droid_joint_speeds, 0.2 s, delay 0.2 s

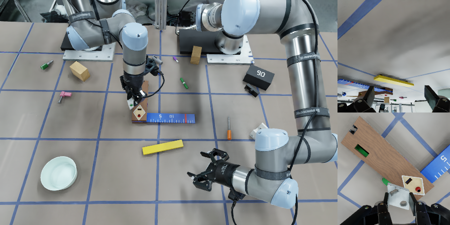R joints 112 -80 124 -138 -99 -111, 410 -111 79, 12 -12 -98, 73 69 1, 39. L joints -86 -143 -60 -104 54 -37, 670 130 65, -44 -62 -64, 81 -58 0, 87. Camera 891 -2 803, -51 5 -86, 1 100 5

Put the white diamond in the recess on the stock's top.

[0.01, 0.03, -0.03, 0.00, 0.00, -0.05, 1.00, 0.00, 0.00, 0.00, 0.00, 0.00, 0.00, 0.00]
